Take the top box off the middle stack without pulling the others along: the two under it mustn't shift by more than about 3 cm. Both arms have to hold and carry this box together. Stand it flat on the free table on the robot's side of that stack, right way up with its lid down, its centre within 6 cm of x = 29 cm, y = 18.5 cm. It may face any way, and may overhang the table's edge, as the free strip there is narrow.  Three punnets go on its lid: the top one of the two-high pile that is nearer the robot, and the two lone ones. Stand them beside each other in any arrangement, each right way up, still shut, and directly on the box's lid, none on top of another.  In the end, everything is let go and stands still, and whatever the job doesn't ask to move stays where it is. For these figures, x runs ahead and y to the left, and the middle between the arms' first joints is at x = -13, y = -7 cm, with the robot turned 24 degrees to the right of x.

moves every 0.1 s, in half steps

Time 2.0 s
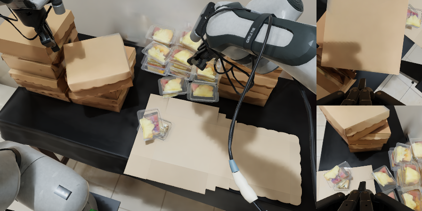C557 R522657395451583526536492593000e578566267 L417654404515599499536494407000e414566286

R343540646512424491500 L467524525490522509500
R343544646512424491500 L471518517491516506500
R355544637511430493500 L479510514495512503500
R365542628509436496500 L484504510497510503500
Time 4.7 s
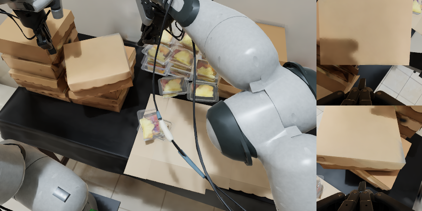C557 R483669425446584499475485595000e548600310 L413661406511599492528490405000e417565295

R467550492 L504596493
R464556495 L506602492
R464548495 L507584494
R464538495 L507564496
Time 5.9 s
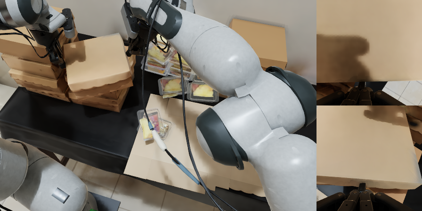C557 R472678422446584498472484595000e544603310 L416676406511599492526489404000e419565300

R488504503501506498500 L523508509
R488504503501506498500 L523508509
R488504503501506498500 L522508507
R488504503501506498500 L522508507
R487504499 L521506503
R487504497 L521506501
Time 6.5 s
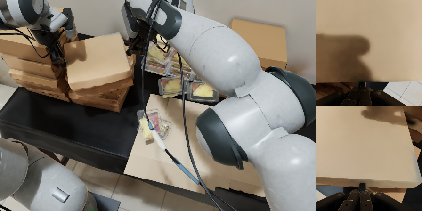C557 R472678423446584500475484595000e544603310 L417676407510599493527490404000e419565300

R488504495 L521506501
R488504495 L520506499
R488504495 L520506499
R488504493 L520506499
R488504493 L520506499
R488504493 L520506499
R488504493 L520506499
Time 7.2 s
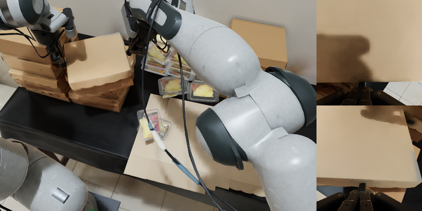C557 R472678423446584500475484595000e544603310 L417676407510599493528490404000e419565300

R488504493 L520506499
R488504493 L520506499
R487488491 L524498498
R489472488 L526492498
R491452482 L533470494501500498500
R494432475502502500500 L539450490
R489426441500510502500 L529438474501510498500
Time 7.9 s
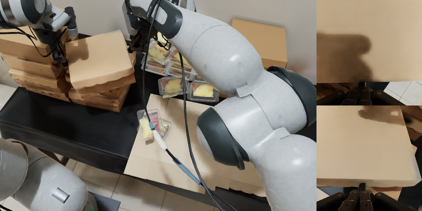C557 R474674424448585502476483596000e544601308 L419675407510599493528491404000e419565299

R483426405499518504500 L518432456502518500500
R468448355499528504500 L498442435502530500500
R460468312497534505500 L486454419504540499500
R449488280497536505500 L480470402505546497500
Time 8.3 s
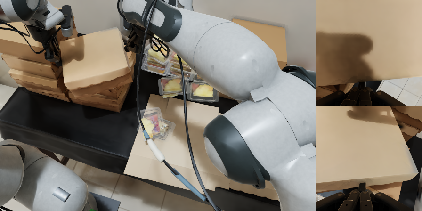C557 R472668418448585512489480597000e544590298 L416669402506599492519491402000e416565293

R447502262496534507500 L479478392505546495500
R445502260496532507500 L484482385504544493500
R444498267496530507500 L487484382506544492500
R439490280498528507500 L489490381506542492500
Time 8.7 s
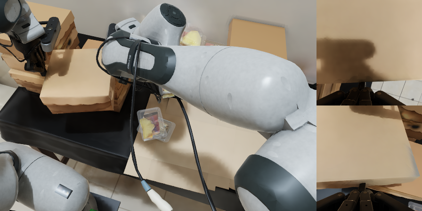C557 R463671388451584523510480597000e549575278 L406667388503600492498492400000e410569277

R436484293500526508500 L488496377504540493500
R445504328502522508500 L495524390504536493500
R453526361502520508500 L503552403502532493500
R471562415501512506500 L518590430502524491500
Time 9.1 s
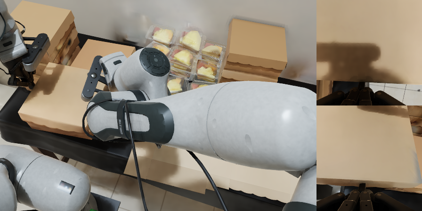C557 R455676363453584528522481596000e553570268 L400670375501600493484493401000e407574264

R484588461503508505500 L526620456500516492500
R493604496503504505500 L532640478500512492500
R495616520507500502500 L530648486499508494500
R491622531506498500500 L527652491497508495500
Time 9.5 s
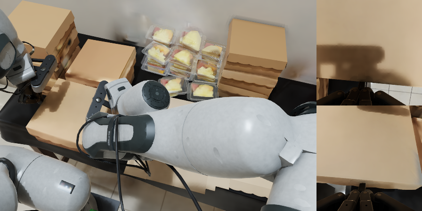C557 R457693358453583529526482595000e547574272 L402688374503600495481496402000e407573267

R484622537506496500500 L519652495495508497500
R478612536505496503500 L514642497494506500500
R474604537505496505500 L507634496494506500500
R472582536505496505500 L503612495494506501500
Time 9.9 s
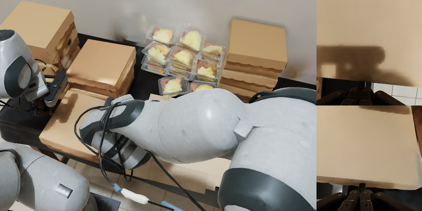C557 R459713358454584529526482595000e540582283 L404707375504600496481497402000e408568283

R472564536505496505500 L500596494494506500500
R472546536505496505500 L498576490494506501500
R472532530505496505500 L495562489496506499500
R474518527507494504500 L495546489496506499500
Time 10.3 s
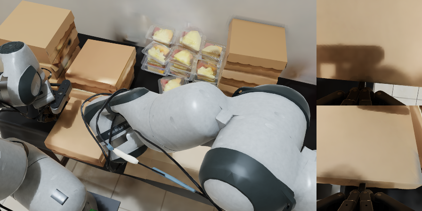C557 R458723360454584529527483595000e536589290 L403718376504600495481495402000e413566299

R477510524507494504500 L497536488496506499500
R478500520507494504500 L497524488498506499500
R480496517505494505500 L500514490498508499500
R491496515505494505500 L492508492497506497500
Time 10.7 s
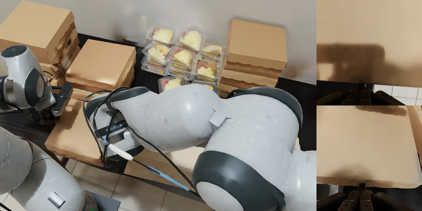C557 R458724360455584530527481594000e534591290 L403721375503600494481494402000e417566305

R501496512503494505500 L482504494499506496500
R511496510503494505500 L472502497499506496500
R521494509503494505500 L463498501500506498500
R520492507503494503500 L466498502
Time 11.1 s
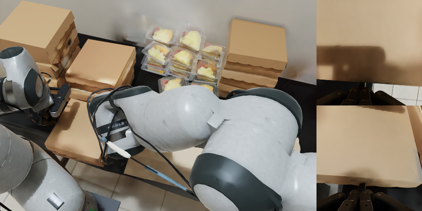C557 R459725361453583530527481594000e534591290 L401722375504600493481494402000e417566306

R518490506503494503500 L470496505
R513488503502494501500 L478496503
R511486501502494501500 L482496502498506500500
R511486501502494501500 L482496502
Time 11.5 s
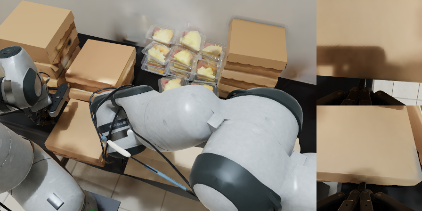C557 R459725361453583530527481594000e534591290 L400721375504600494480495402000e417566307

R511486501502494501500 L482496502
R509486502503494503500 L486496501
R509488502 L491498498
R506490500 L497498497
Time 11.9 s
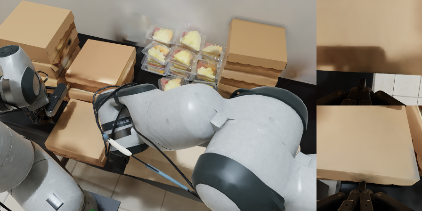C557 R461724362452582530525480595000e535590289 L398721376504600493478494403000e417566307

R501494498
R499498496
R497502497
R498504499
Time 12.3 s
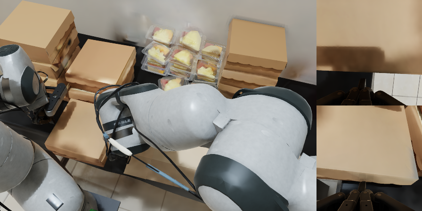C557 R461723361451582530525480595000e535589288 L398721375504600492478493403000e417566307

R499504502
R499504504
R499504504
R499504504
R499504502
R499504502
R499504502
R500490502500500498540 L500486500502500500540
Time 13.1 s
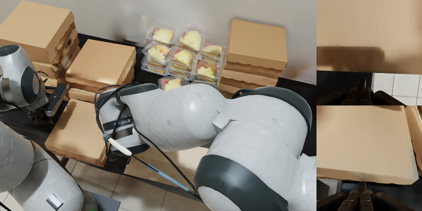C557 R461723361451582530525480595002e535588288 L398721375504600492478493403002e417566307

R502476501500500498540 L498472500502500500540
R508438500500500498540 L493428504502498500540
R516400498500502498540 L490390509504494499540
R536382503499504496540 L511362512506480499540
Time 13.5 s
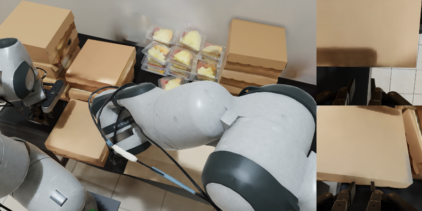C557 R460717363451582529523481595035e538586288 L397714375503599489477490403037e413566298

R543390500501504496540 L515388511510480498540
R562390501498504492540 L534386506510470500540
R556420492499504494540 L526426498507478502538
R586440514495502487531 L566442494503456505528
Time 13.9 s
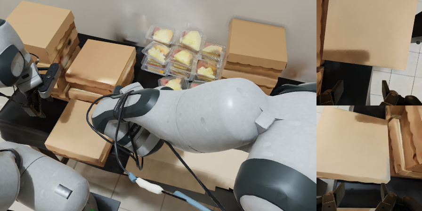C557 R466704366454583530523479595071e547578282 L401699377506600493488493401075e408568281

R613454534491502480522 L601454491502436508518
R640472558489502472513 L641468486500416510509
R656482571490504467505 L664476482500406510500
R659490576490504467500 L669484477500400508500
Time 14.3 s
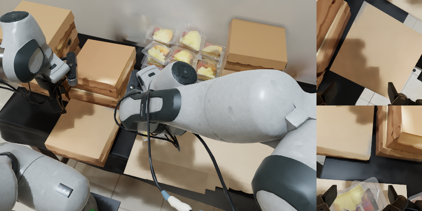C557 R486700377466590527520479596089e553574279 L421693377506600494526493404089e410569276

R653494577492504467500 L665488476500396508500
R644496582492502467500 L664490478502396508500
R638494590492502467500 L664492482504396507500
R638496598494502467500 L667492485504396509500
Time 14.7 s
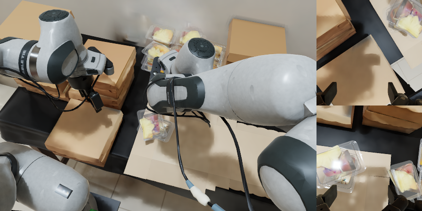C557 R510699388481596522517481597089e556574282 L446690374505600496570493429089e415568275

R640500607493502465500 L666494488504396509500
R643514611493502463500 L664504490504396507500
R641524613493502463500 L664510496502396508500
R628544608495502464500 L657532502502400508500
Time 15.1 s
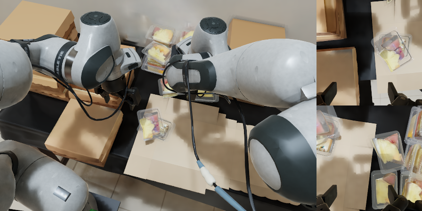C557 R533700401496598518514483597089e556577288 L471688371504600499596496471089e421566277

R614558602496500468500 L652552506500404508500
R589568585497500472500 L628570508500420506500
R569568571498498476500 L607580508499434504500
R545556555500498482500 L575572510499452502500
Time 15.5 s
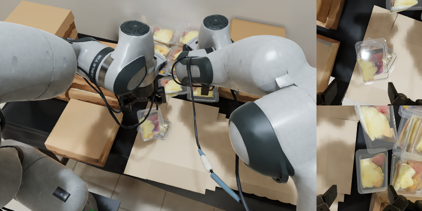C557 R547709411508598516514483598089e553585298 L489694370501600500600499508089e431564287

R527540543499496488500 L552558510499466502500
R514522532500496492500 L532540511500478502500
R506508525500498494500 L519524510502486500500
R502500518 L511516510502490500500
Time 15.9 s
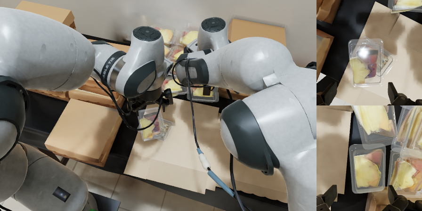C557 R550713414511598515513484598089e552589302 L494699371500600498599500517089e435564294

R501498514 L506512507504492499500
R501500512 L504512507504494499500
R503500512 L503512505502494500500
R502502510 L503512503
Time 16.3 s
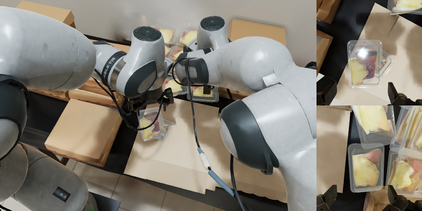C557 R550712415512598515511483598089e552589302 L495699371500600499598500519089e436564295

R500504506 L500510502
R497504505 L499506502
R496502501
hold
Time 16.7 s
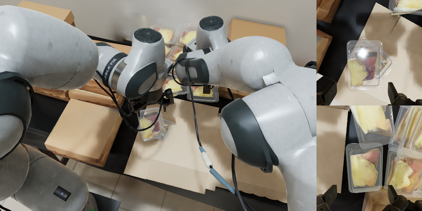C557 R550713416513598515512483598089e552590303 L495700372500600499598500520089e437564296

hold
hold
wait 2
L499510502
L499524504
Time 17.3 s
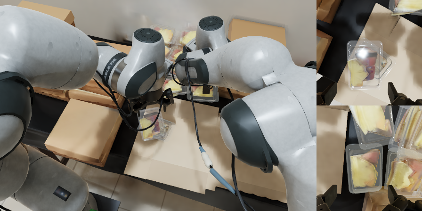C557 R550713416513598515512483598089e552590303 L495701372500600499598500520089e437564297

L497552511
L493580514500498502500
L491598513
L492606508
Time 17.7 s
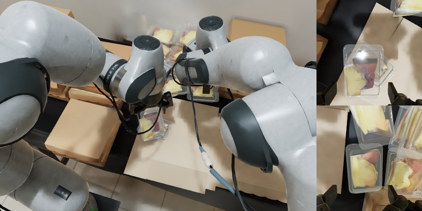C557 R550713416513598515512483598089e552590303 L494709374501600500598499521089e441565304

L495602503
L498596500
L498576500
L498558500
